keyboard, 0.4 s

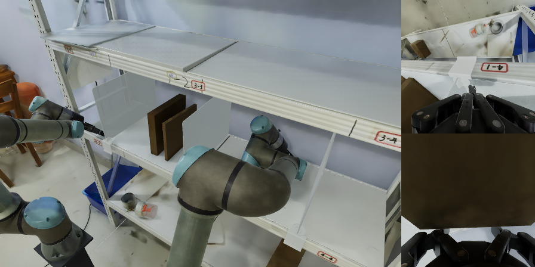R 401 763 836, 58 77 26, -42 0 91, 88. L -494 746 999, 66 70 28, -63 32 71, 0. Camera 778, 0 60 80, 100 0 0

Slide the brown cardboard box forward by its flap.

R> a21 r1 s11 q2 L> x1
